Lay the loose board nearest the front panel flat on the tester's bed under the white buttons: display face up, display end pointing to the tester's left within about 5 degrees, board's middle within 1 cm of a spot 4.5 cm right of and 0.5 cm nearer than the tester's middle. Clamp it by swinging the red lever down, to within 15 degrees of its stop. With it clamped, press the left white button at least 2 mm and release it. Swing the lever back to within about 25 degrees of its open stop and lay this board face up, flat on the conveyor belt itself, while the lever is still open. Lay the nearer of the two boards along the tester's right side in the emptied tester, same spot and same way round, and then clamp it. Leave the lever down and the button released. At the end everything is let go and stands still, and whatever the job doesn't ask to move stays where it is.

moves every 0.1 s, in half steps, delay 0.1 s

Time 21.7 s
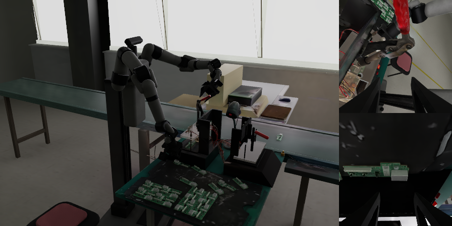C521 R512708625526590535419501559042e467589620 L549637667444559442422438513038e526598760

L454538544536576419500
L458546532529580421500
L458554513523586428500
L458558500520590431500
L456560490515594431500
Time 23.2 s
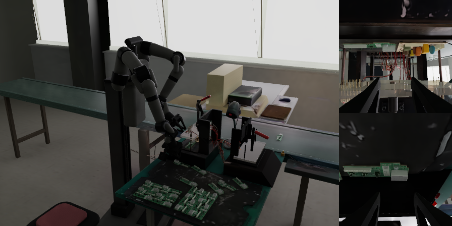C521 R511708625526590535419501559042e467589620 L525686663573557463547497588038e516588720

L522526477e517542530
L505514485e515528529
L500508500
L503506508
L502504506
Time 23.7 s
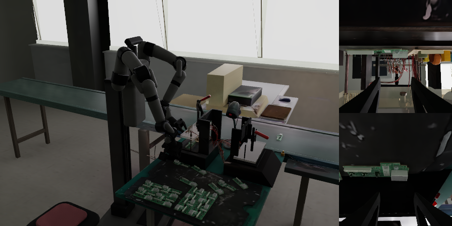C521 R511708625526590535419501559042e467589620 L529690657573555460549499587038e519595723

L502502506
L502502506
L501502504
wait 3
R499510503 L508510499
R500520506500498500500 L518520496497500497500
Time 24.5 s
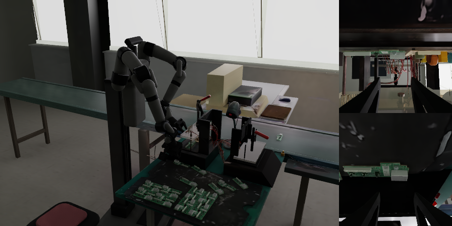C521 R512708625526590535419501559042e467590620 L529690658574555460549498587038e519596724

R500534513502496499500 L525528493e509544524
R502540516e496540489 L522532490497500499500e511552530
R502536512e491536486 L523524487
R503528503 L525518487
R497516497 L519512482e504530524
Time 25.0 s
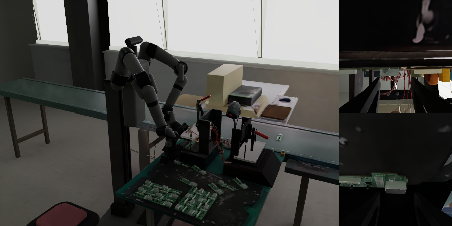C521 R512715629525589538417500555042e468596619 L536696657575553461548497588038e520604728

R498508494 L518512485e506534530
R503502497 L510512498
R503500497 L503506501
R501502497
R503500497
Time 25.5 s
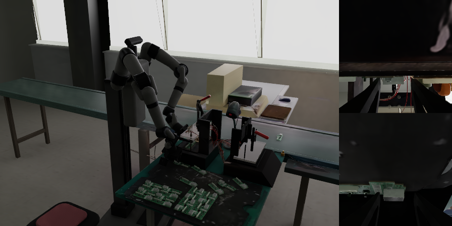C521 R511717628525589537417499556042e468597619 L538698655575553460548498588038e521608731

hold
hold
hold
R499500498500500500477 L502500499499500498481
R499500498500500500477 L502500499499500498481
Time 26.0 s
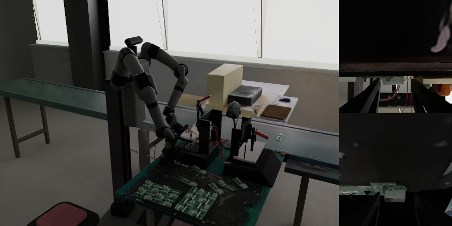C521 R511717627525590537417500556038e468597619 L539698655575553460548498588033e521608731

R500500500500500500487 L499498496500500500491
L499498496
hold
hold
R500500500500500500506 L497498499500500500506
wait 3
R498488494500502500508 L491492505500500500508
R496478489500506500500 L481484511
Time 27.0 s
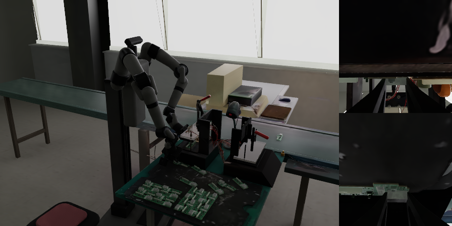C521 R511717627525590537418500557024e466596619 L539698655575553460548498588023e521608732

R492452484499518498500 L458476526
R489432483501528497500 L446472539e505500538
R486420490506552487500e409432467 L452476556501498502500e508502559
R476422494510572480500e376440464 L470484570502494506500
R470430506514580474500 L510490592505490507500
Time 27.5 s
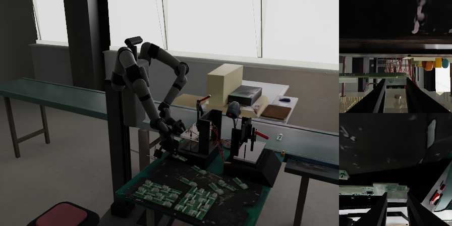C521 R509703626540587530436502577024e455586615 L527692662574554459549499587023e522606739

R478432510513582472500 L538494605505488509500e500472606
R489442529512584468500 L565494621506486511500e492464635
R492456543510584469500e419516489 L571498636507486514500
R510472573505582468500e469558479 L572504640508486516500
R520484591502580470500 L583502634507486512500e455452612
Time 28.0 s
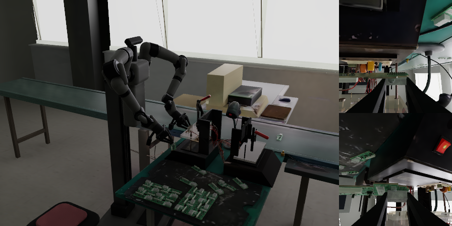C521 R507689633573568493506504600024e434583611 L537692690571564469540499592023e520598763

R537502608503562478500 L584510627507486512500e454470602
R557508617504544482500 L586518624505486513500
R566512599504522488500 L578538621505490513500
R557520581505506496500 L587542615503490509500
R537516548 L588546608502492510500
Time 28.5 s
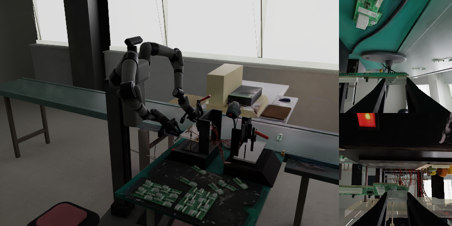C521 R519688655574555461548499588024e451607611 L559696719566572479532498595023e512590781

R527508533 L586550601502494510500e498528518
R509508518 L586552596502492510500e503540509
R504504505 L579558595502492512500
R499504503 L562556582502494512500
R499504503e515492505 L553546559499498509500
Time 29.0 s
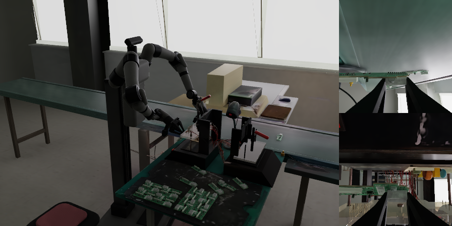C521 R524689660574555461548499588024e456612613 L583707745562577485525498597023e513597783

Re517490507 L529540526498500505500
L509542507
L497538499
L499530492
L501514496498500501516
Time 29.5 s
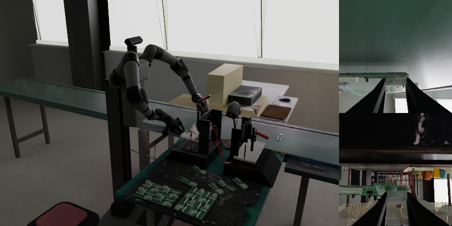C521 R524690661574555461548498588024e458612614 L589716752560579486524499597023e515605779

L499506496498502501516
L500500494498502501510
L501500496
L499500496
hold
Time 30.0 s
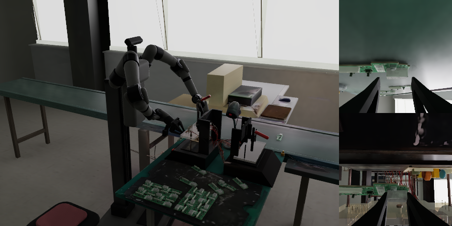C521 R524690661573555461548498588024e458612614 L589717752560579485524500597039e515606779

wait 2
L497488503
L493476511
L485448512499494503500
L484424514497486503500
L486406509487466511500
L489400510481450518500
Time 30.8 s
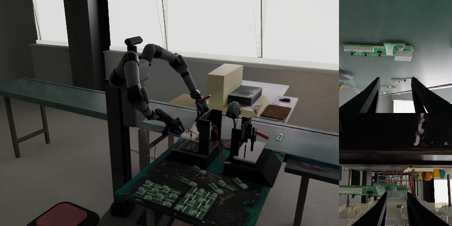C521 R524690661573555461548498588024e458612614 L585707751557580484519506598039e512598783

L487408511481448518500e460442542
L493414509482454515500e460452538
Re508494504 L488446513488466513500
Re508492504 L488470515495478510500
L495488510499488504500
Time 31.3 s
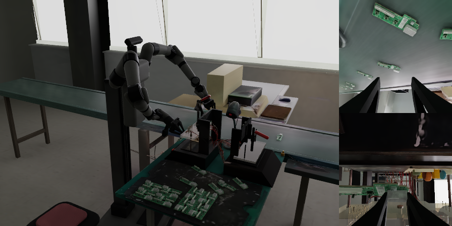C521 R524690661573555461548499588024e459611614 L582688751551586490483521596039e505585791

L495496504
L501496504
L502496506
L503498508
L502498506
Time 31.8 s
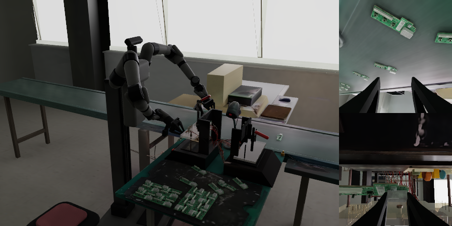C521 R524690661573555461548499588024e459611614 L581688751549587491480521596039e504585792

L501498504
L501498504
hold
hold
hold
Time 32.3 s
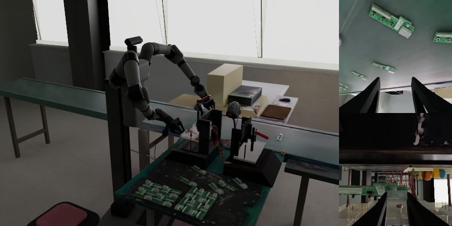C521 R524690661573555461548498588024e460611615 L581688752549587492479521595039e504584792

hold
R509504497499502498500 L501490496496492501500
R516508492499502496500 L501480491491484503500
R531516487495504493500 L503460473482466504500
R541522485497504491500 L501446461475450507500
R542518487499502492500 L495424440464430513500
R533518490 L494408432457416516500
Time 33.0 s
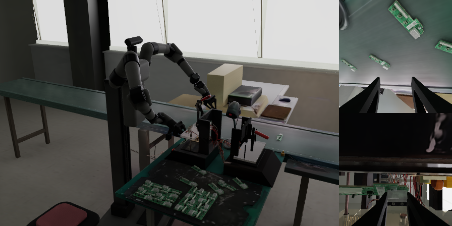C521 R530694656574551456551500586024e462614616 L581679746546588494449532580039e503582792

R527514492 L491396412455418523500
R525514493 L488398396453424530500
R518512498e512506509 L486402386453440536500
R515514499e512504509 L482406381454454542500
R511508500 L479416384453466547500e542518470
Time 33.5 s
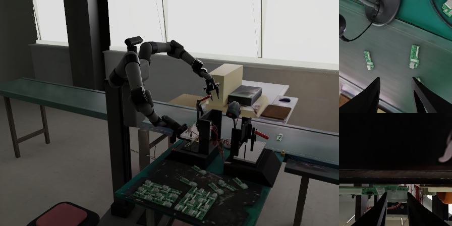C521 R536696654575549456551499586024e463616617 L579653722528594483406531513039e506579788

R503504503 L481422383451472547500e545528467
R501502504500500500514 L468442377446478558500
R501502504500500500510 L459458376445482567500
R499502504500498500506 L457464371440486571500
L456470367437488572500
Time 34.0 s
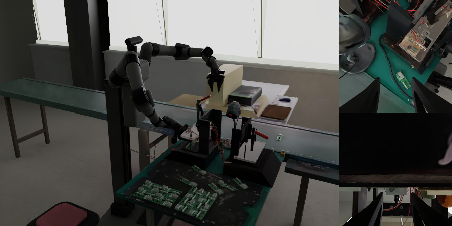C521 R537697654576549456551499586034e464616618 L573632692492581442403481486039e517586779

R487496505 L450492369436492576500
R473488508 L452500373436492576500
R447472517501498504500 L458504390445494565500
R432456525502496506500 L465504404453494553500e508606452
R440434505507480519500 L468504422473496531500e503578461
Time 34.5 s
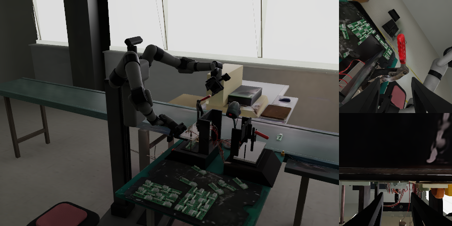C521 R529695657574552458549499587034e461612616 L561626662461524411435424508039e525606768

R448422480512466532500 L465510432486496516500
R464410453510466535500 L467508438495498504500
R470412453510468533500e370356494 L467506438
R480434467508478523500e401410504 L473506448
R494452472504488511500 L479506461
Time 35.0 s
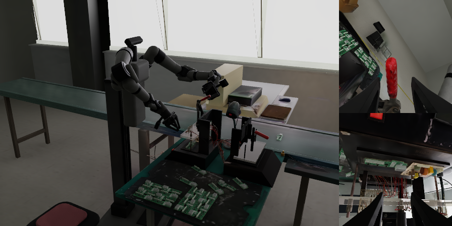C521 R516678655564576485523500597034e442582611 L553626647461510409444419515039e525617760

R497480491502492506500 L490504478502498499495
R501490497 L497506491502498499495
R503492501 L501506496502498499495
R504492501 L501508496502498499495
R504494501 L501508496502498499495
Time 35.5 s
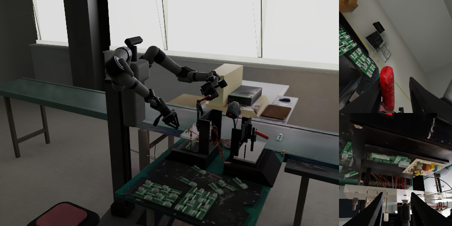C521 R515675652561579488520499598034e435577612 L552626643461510409444419515032e525618758

R503494503 L501506496500498500495
R503496501 L499504496500500500495
R503496501 L499502498500500500495
L499502498500500500495
L499502498500500500495
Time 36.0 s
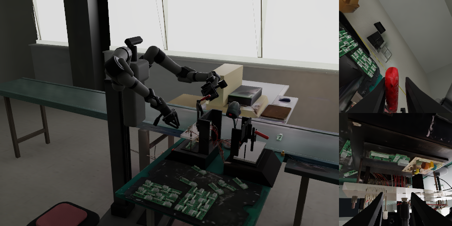C521 R515675652561578489519499598034e435577612 L552627643462511408444419514023e525618757

hold
hold
hold
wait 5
L498498507497502491500
L496496512491502480500
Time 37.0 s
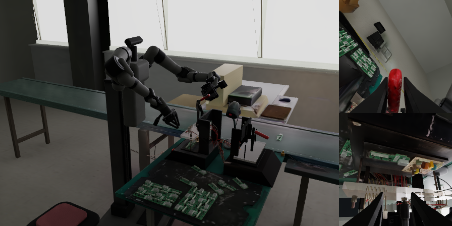C521 R515674652561578489519499598034e435577612 L552627643462511408443419514019e525619758

L482488519482506456500
L471484525474506439500
L456490531469510426500
L451502535466510419500
L452516537466510419500
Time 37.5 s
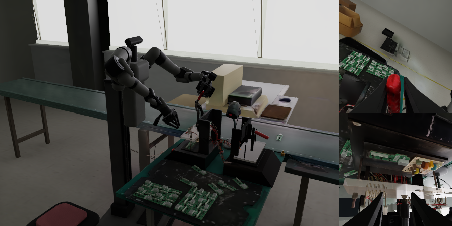C521 R515674652561578489519499598034e435577612 L544623646462510408413462532019e521622768

L451528535468510418500
L454542532469510420500
L458544530469510420500
L468550524469508420500
L478554521468508418500
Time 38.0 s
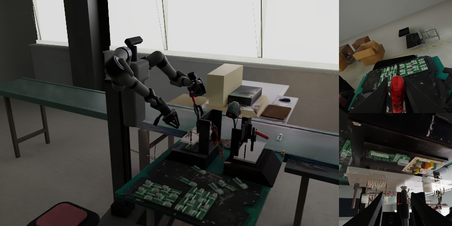C521 R515674652561578489519499598034e435577612 L532628653461509408419544539019e513631778

L486556514466508419500
L497554510464506417500
L503556503464506419500
L508554499462506420500e469580432
L514546493465506426500e464582413
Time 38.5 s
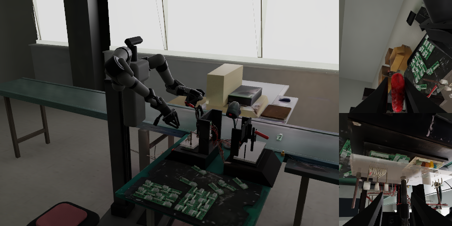C521 R515674652561578489519499598034e435577612 L528642657460512409480596522019e506645772

L515542488467506433500
L513526489477504455500
L509514490484502474500
L507504495491500488500
L506502498e502498499
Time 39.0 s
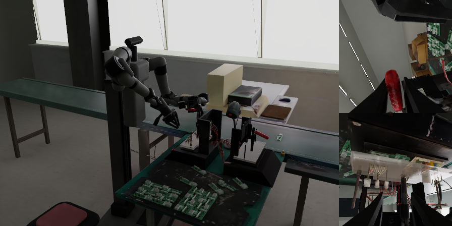C521 R515674652561578489519499598034e435577612 L530650655460511409525597501019e499660753

L512500515499498504521e513486531
L521502529503498503521
L536496553503496503511
L545490571502496506500
L542496563504496505500e527458563
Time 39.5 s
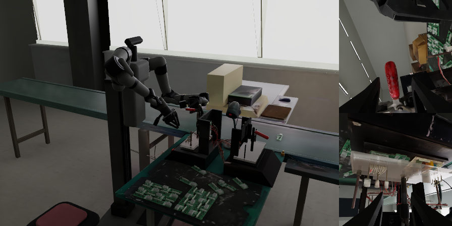C521 R515674652561578489519499598034e435577612 L533650662460510409522597501039e501658758

L526496544e525460551
L516498520
L511500507
L506500500
L506500500
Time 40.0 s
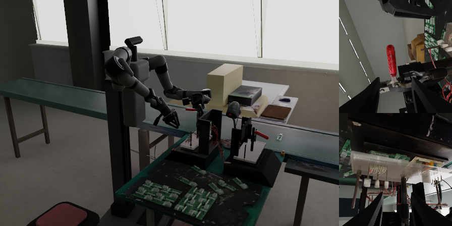C521 R515674652561578489519499598034e435577612 L537650669460510409520598502039e504652766

L506500500
L506500500
L506500500
hold
hold
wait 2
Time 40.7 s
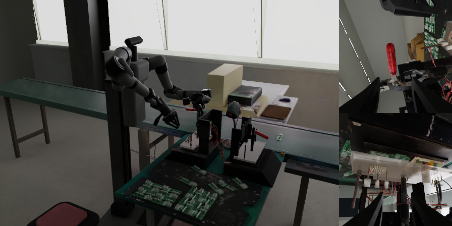C521 R515674652561578489519499598034e435577612 L538649669461510409521598502039e504652766

hold
hold
hold
hold
hold
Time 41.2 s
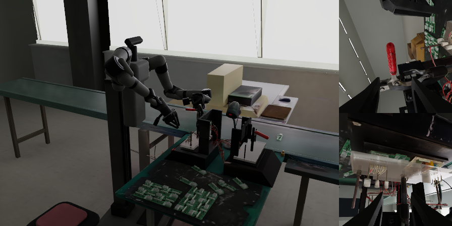C521 R515674652561578489519499598034e435577612 L538649669461510409521598502039e504652766

hold
hold
hold
hold
hold
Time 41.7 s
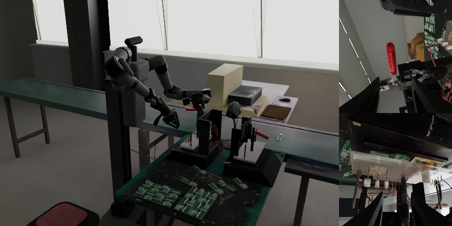C521 R515674652561578489519499598034e435577612 L538649669461510409521598502039e504652766

done
